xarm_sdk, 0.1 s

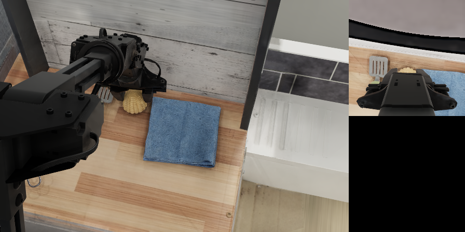R 403 27 27, 28 4 -96, 15 -99 0, 33. Camera 12 -129 607, 53 13 -84, 23 -97 0
arm.set_servo_cartesian([403.3, 27.1, 27.3, -179.8, -16.3, 8.7])
arm.set_gripper_position(500)

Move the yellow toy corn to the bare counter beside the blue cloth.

arm.set_servo_cartesian([401.5, 26.6, 28.7, -179.9, -15.9, 8.8])
arm.set_gripper_position(0)
